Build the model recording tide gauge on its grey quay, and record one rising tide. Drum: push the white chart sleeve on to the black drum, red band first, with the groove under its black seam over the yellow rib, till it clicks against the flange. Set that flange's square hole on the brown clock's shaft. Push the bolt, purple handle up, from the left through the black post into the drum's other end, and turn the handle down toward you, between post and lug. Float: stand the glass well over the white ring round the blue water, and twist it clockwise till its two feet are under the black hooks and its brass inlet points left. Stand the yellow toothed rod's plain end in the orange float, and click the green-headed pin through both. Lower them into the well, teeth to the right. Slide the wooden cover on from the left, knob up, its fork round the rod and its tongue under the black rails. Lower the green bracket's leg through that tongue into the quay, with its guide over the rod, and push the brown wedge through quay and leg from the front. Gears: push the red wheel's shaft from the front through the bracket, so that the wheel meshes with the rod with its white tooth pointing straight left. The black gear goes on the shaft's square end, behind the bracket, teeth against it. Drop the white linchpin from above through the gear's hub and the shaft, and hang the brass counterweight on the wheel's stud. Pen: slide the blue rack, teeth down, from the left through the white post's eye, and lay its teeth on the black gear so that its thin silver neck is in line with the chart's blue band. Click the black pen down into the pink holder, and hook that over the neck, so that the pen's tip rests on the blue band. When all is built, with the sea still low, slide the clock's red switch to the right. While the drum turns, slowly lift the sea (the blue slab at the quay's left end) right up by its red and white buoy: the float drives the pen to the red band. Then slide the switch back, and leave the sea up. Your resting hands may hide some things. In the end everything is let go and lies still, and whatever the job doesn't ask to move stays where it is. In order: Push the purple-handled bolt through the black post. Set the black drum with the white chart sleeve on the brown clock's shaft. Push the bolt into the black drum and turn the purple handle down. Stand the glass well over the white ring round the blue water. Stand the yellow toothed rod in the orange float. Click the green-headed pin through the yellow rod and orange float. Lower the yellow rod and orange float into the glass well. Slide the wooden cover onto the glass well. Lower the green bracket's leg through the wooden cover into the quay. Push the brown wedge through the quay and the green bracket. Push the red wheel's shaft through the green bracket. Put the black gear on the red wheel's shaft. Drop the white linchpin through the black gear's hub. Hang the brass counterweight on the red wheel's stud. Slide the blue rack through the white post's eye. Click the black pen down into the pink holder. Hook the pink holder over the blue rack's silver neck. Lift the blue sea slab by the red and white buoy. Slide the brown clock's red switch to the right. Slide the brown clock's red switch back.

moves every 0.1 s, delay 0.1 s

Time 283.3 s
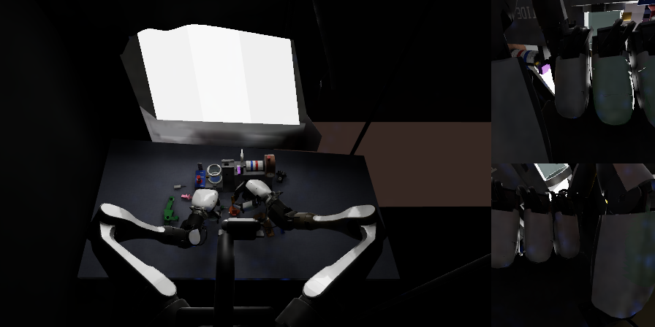C556 R493762382404522484518506402008 L478778384575561524490475596016

R503506499 L502510494496500499516
R503506499 L502510494496500499512
R503506499 L502509494496500499508
R503506499 L502510494496500499506
R503506498 L502510494496500499505
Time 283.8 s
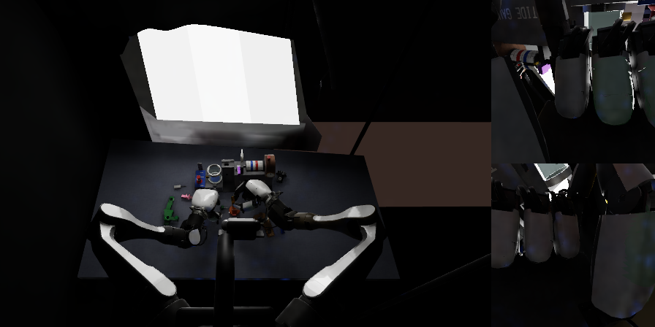C556 R493762382404522484518506402008 L478778384575561524490475596026

R503506499 L502510493496500499505
R503506499 L502510493496500499500
R503506499 L502510494496500499500
R503506499 L503510494496501499500
R503506499 L503510493496501499500
R503506499 L502510493496500499500
R503506499 L502510494496500500500
R503506499 L502510494496500499500
R503506499 L502510493496500499500
R503506499 L502510493496500499500
R503506499 L500504494488500499500
R504506499 L498497495481500499500
R503507498 L497494498481500498500
R503507499 L498489504487500497500
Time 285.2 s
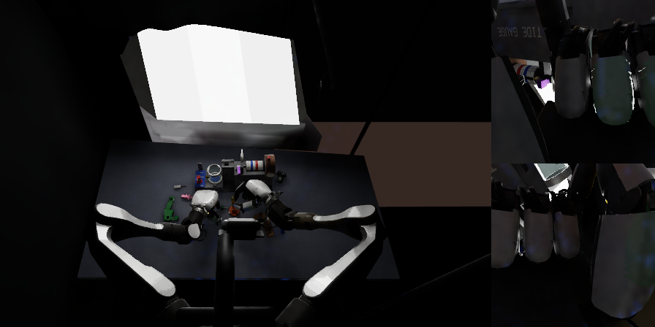C556 R493762382404522484518506402008 L479780380576564512490494599028

R504506499 L497492507494499499500
R503506499 L497495506
R503506499 L500498503
R503506499
R503506499
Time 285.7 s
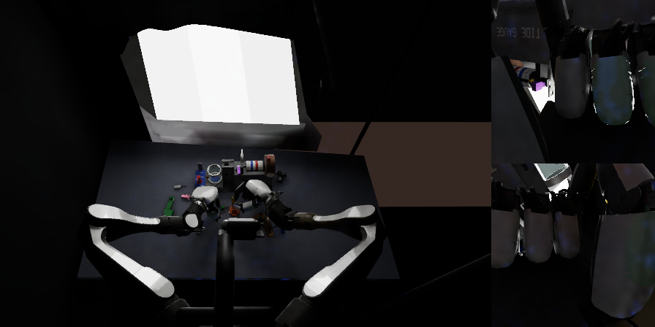C556 R493762382404522484518506402008 L478778382576564507489502599028

R503506499
R503506499
R503506499
R503506499
R503506499
R503506499 L500501503500496499500
R504506499 L501502506500491498500
R503506499 L502503510501487499496
R503506499 L505504509500486500500
R504506499 L507503504500492499500
R503506499 L510504502
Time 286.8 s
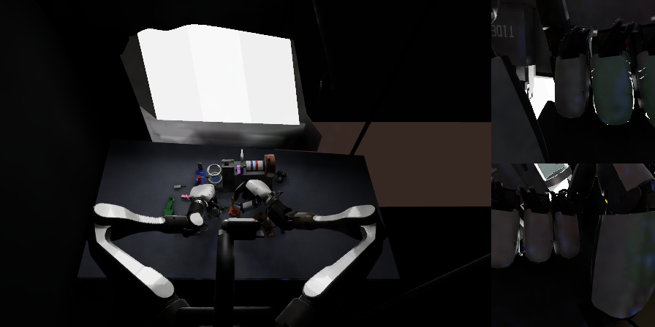C556 R493762382404522484518506402008 L477778386574564520472502596028

R503506499 L509505501500499500500
R503506499 L508505501
R503506499 L508504501
R503506499 L508504501500500499495
R503506499 L507505501500499500495
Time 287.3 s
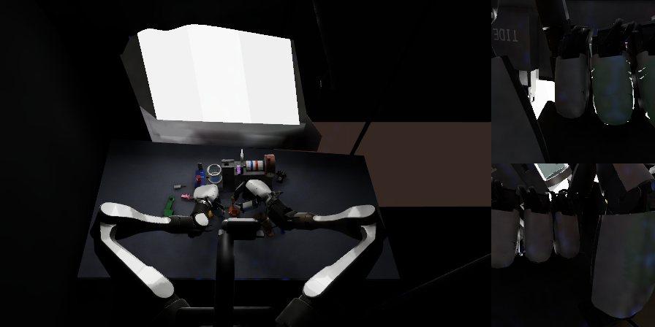C556 R493762382404522484518506402008 L480780387574564522470502595027

R504506499 L505504500500500500484
R503506499 L504502499500500500486
R503506499 L501501500500500500482
R504506499 L501501500500500500488
R503506499 L500500500500500500494
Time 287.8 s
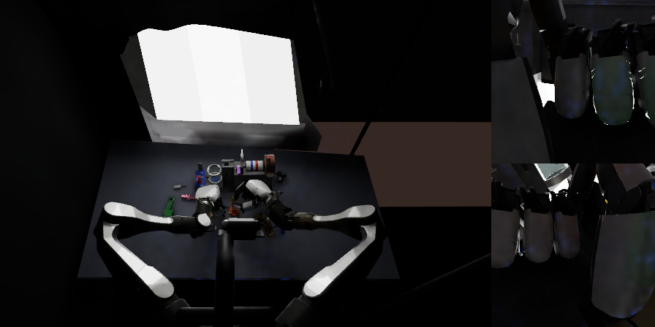C556 R493762382404522484518506402008 L481781387574564523469502595010

R503506499 L501500500500500500494
R503506499 L501500500500500500494
R503506499
R503506499
R503506499
R503506499
R503506499
R503506499
R504506499
R503506499
R503506499 L497497497500498500494
R503506499 L494493494500496500494
R503506499 L496496484500492500494
R504506499 L500500476500490499494
R503506499 L502502476500490499494
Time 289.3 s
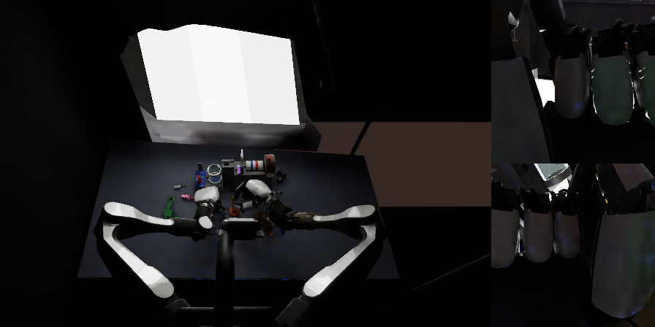C556 R493762382404522484518506402008 L480780384572563529461501592010

R503506499 L504504477499493500494
R503506499 L505505486499497500494
R503506499 L504505494
R504506499 L501503498500500500523
R503506499 L500501500500500500523
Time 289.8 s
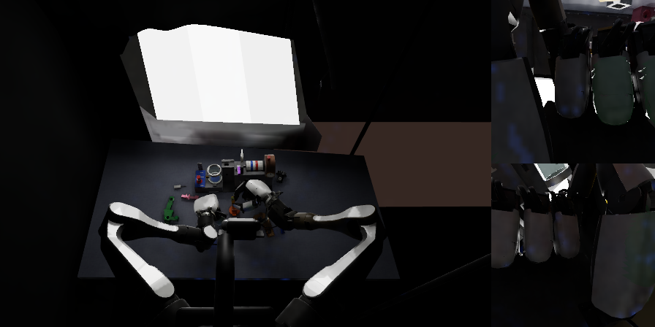C556 R493762382404522484518506402008 L481781377569563535454502589010

R503506499 L499501500500500500514
R503506499 L499501500500500500510
R503506499 L499500500500500500507
R503506499 L499500500500500500505
R504507499 L499500500500500500505
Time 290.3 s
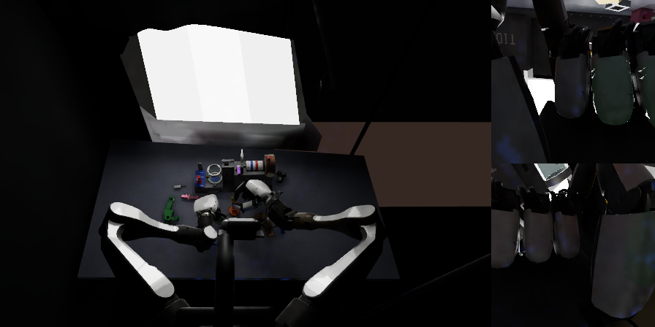C556 R493762382404522484518506402008 L481781377569563535453502588022

R503506499
R503506499 L499495502
R504506499 L498490504
R503506499 L497491507
R503506499 L496494510
R504506499 L495498509
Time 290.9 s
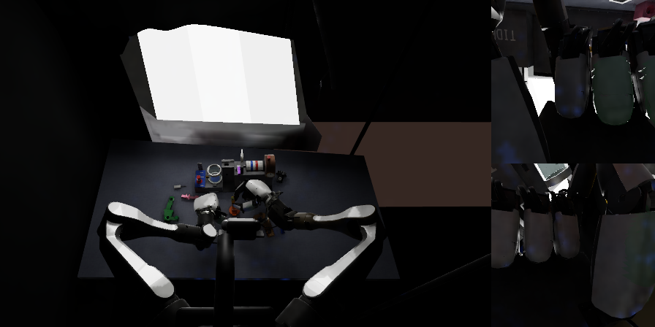C556 R493762382404522484518506402008 L481780378570563534454503589023

R503506499 L496499508
R503506499 L496499508
R503506499 L496498508
R504506499 L495498508
R503506499 L495499507
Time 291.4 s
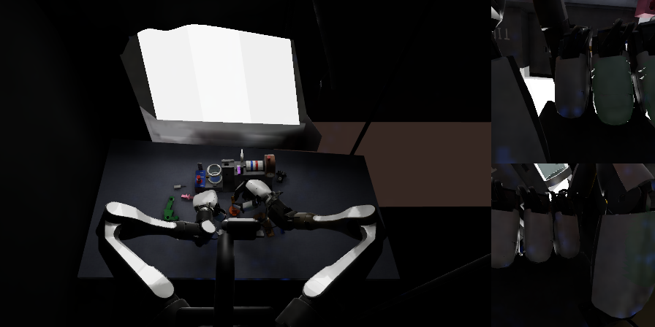C556 R493762382404522484518506402008 L480779381570563534454503589023

R503506499 L496499505
R504506499 L498499503
R503506499 L498498499
R503506499 L496497496501499500500
R504506499 L495496495
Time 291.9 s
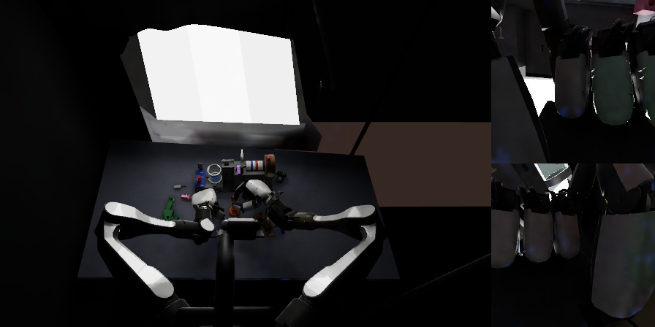C556 R493762382404522484518506402008 L479779382570563534454503589023

R503506499 L495496493
R503506499 L496497495
R503506499 L497498498
R503506499 L499499499
R503506499
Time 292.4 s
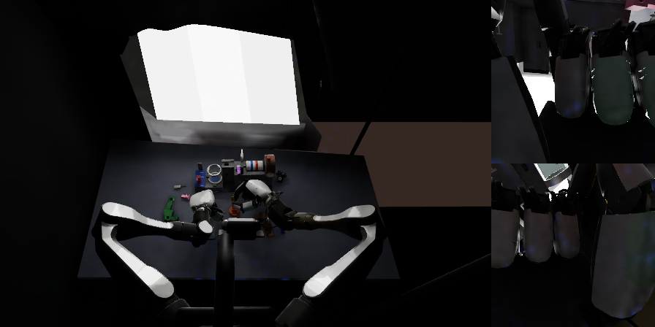C556 R493762382404522484518506402008 L477778381569563535453502588023

R503506499
R503506499
R503506499
R504506499
R503506499
R503506499 L501495499
R503506499 L502490498
R503506499 L507492496
R503506499 L511495496
R503506499 L512499495
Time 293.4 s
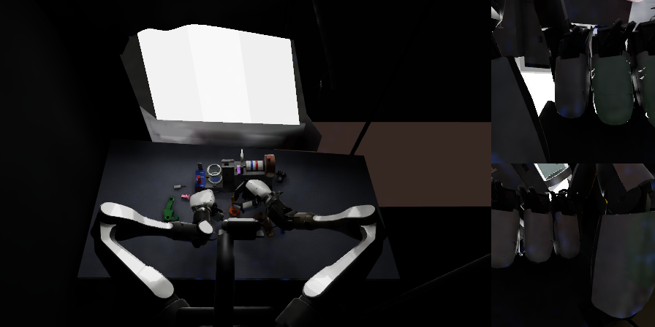C556 R493762382404522484518506402008 L477775380569563536453501588023

R503506499 L512500495
R503506499 L512500494
R503506499 L510502495
R503506499 L509503496
R503506499 L509505497
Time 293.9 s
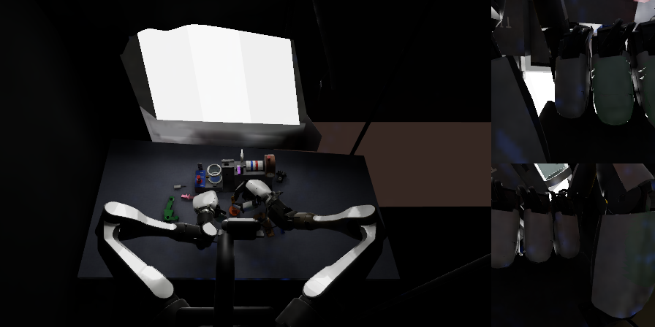C556 R493762382404522484518506402008 L481775378569563536452501588023

R503506499 L507504498
R503506499 L504502499
R503506499
R503506499
R503506499
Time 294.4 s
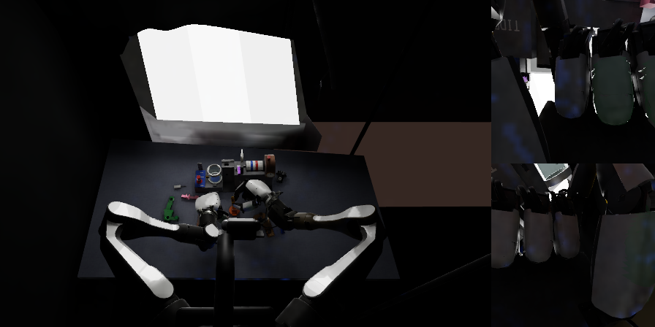C556 R493762382404522484518506402008 L483776377569563536453502588023

R503506499
R503506499
R503506499
R503506499
R503506499 L500501500
R503506499 L501502500
R503506499 L500503500
R503506499 L500503500499501500500
R504506499 L500503499
R503506499 L500503500
R503506499 L499504500
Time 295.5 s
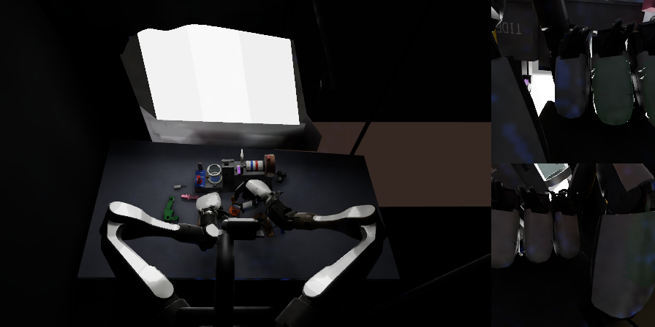C556 R493762382404522484518506402008 L483777377569563535454502589023

R503506499 L500504500
R504506499 L500503499
R503506499 L500504498
R503506499 L500504498
R504506499 L500503498
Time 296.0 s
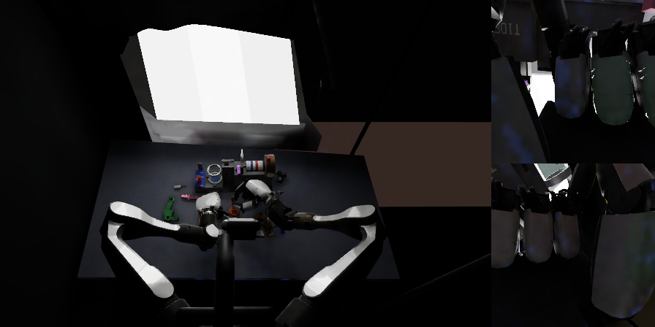C556 R493762382404522484518506402008 L483778378569563536453501588023

R503506499 L500500500500500500500
R503506499
R503506499
R503506499
R503506499 L500501500
R503506499 L500502501
R503506499 L499501503
R503506499 L499500505
R503506499 L499500506
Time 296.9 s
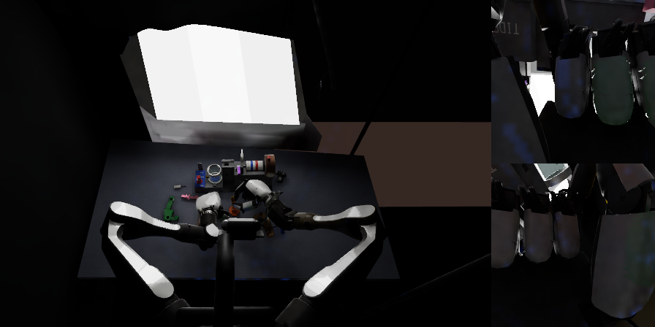C556 R493762382404522484518506402008 L483778379570562536453501588023

R503506499 L498499506
R503506499 L498499507
R504506499 L499498507
R503506499 L500499506
R503506499 L501499506
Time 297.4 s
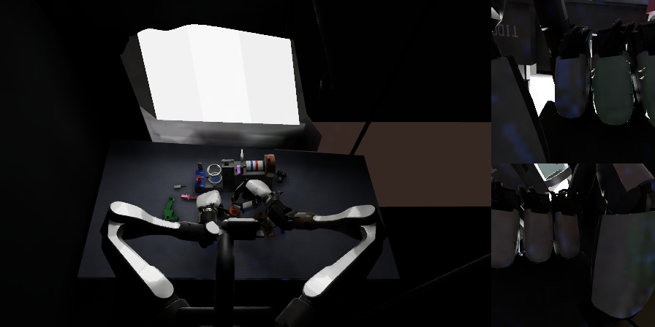C556 R493762382404522484518506402008 L483778381570563535454502589023

R503506499 L500499506
R503506499 L500499507
R503506499 L498495507
R503506499 L497491506
R503506499 L490491504500510501507
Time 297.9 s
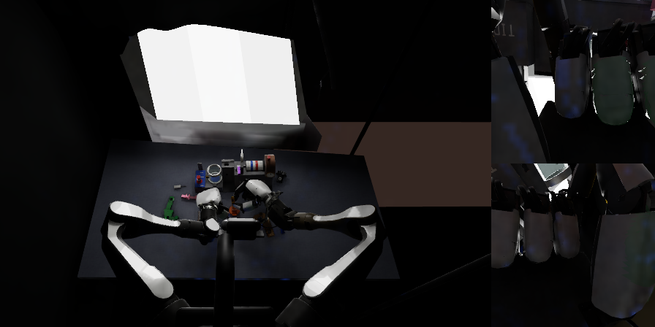C556 R493762382404522484518506402007 L483778383570563534454502589023

R503506499 L482493503500519502507
R503506499 L473497505500525502507
R503506499 L466501506500526502505
R503506499 L470503505500519502505
R503506499 L474505505500511503500
